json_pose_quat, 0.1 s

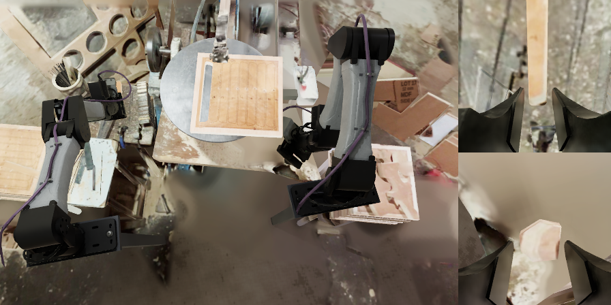R 181 -301 -241, 26 42 -87, 76 -64 -8, 61. L 518 318 -402, 54 2 -84, -2 -100 -3, 34. Camera -65 -43 716, 29 -5 -96, -18 -98 0
{"right": {"position": [0.181, -0.301, -0.241], "rotation": [0.141, -0.881, -0.401, -0.210], "gripper": 0.061}, "left": {"position": [0.518, 0.318, -0.402], "rotation": [0.014, -0.960, 0.015, -0.280], "gripper": 0.034}}

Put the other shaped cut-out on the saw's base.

{"right": {"position": [0.181, -0.304, -0.233], "rotation": [0.135, -0.880, -0.403, -0.211]}, "left": {"position": [0.522, 0.318, -0.390], "rotation": [0.014, -0.958, 0.015, -0.286]}}
